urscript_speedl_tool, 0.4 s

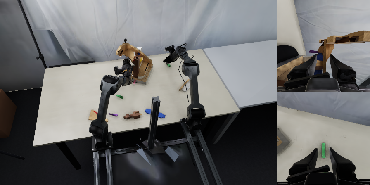R 255 1097 1223, -24 86 44, 88 0 48, 35. L -87 978 1099, -1 2 100, -2 -100 2, 37. Camera 1146, 0 78 63, 100 0 0

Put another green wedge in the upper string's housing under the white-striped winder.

speedl(in_tool([0.001, 0.002, 0.035, 0.00, 0.00, 0.00]), a=5) # right
rq_move(165) # right
speedl(in_tool([0.000, 0.000, 0.000, 0.00, 0.00, 0.00]), a=5) # left
rq_move(159) # left
